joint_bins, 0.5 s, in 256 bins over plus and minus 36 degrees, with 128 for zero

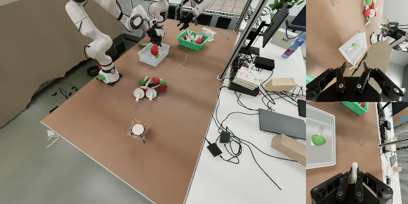R joints 5 -24 46 -152 -13 162 -22, 360 -155 269, 55 12 -82, 83 -8 55, 19. L joints -33 11 18 -113 -46 87 34, 396 222 292, -57 -55 -61, -30 -56 78, 65. Camera 851 -1144 874, -31 51 -80, 87 48 -2

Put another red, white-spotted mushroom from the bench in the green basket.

93 105 186 135 107 156 158 0 127 161 112 164 103 103 129 188
